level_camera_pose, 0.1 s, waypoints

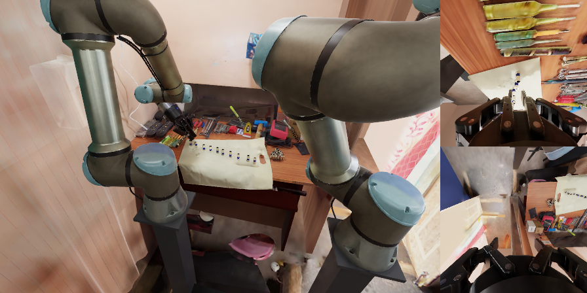R 562 168 693, 11 89 45, -97 -1 26, 88. L -138 534 883, 60 77 -24, 37 0 93, 24. Camera 600, 0 56 83, 100 1 0
R641542423511589545403499526088 L465633471560577476537500593024

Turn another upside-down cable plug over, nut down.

L466638471559577476537500593024
